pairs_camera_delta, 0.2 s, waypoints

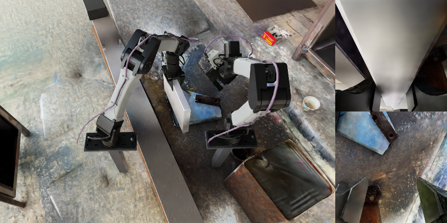R 259 -142 1105, -12 1 99, 74 -67 10, 79. L 39 -123 1164, 2 58 82, 94 -28 17, 33. Camera 1296, 3 -50 -86

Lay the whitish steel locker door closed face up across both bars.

R: position x=-27 y=+18 z=-43 rotation rx=+4.2 ry=-4.6 rz=+14.8 grip=+8 | L: position x=+0 y=+0 z=+0 rotation rx=+0.1 ry=+0.0 rz=+0.0 grip=-33
